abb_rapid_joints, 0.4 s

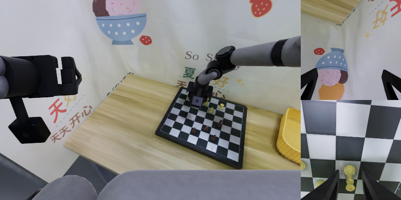R joints 56 168 61 -88 18 -36 -50, 534 -150 43, -1 0 -100, 37 93 0, 32. L joints 52 70 126 -141 6 -67 -68, 322 263 343, 78 0 -62, -4 100 -4, 89. Torso joints 560. Base. Camera 61 60 542, 70 0 -71, 0 -100 0
T_ROB_R: MoveAbsJ [55.8,168.0,61.5,-88.1,18.2,-35.5,-50.3], vmax, fine, tool0;
T_ROB_R: g_MoveTo 32.3;
T_ROB_L: MoveAbsJ [52.4,70.2,126.4,-141.1,5.7,-66.6,-68.2], vmax, fine, tool0;
T_ROB_L: g_MoveTo 88.9;
Set_torso [560.0];
Set_base [0.0,0.0,0.0];

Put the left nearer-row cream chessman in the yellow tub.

T_ROB_R: MoveAbsJ [55.8,168.0,61.5,-88.1,18.1,-35.3,-50.3], vmax, fine, tool0;
T_ROB_R: g_MoveTo 28.8;
Set_base [-0.1,-0.1,0.0];
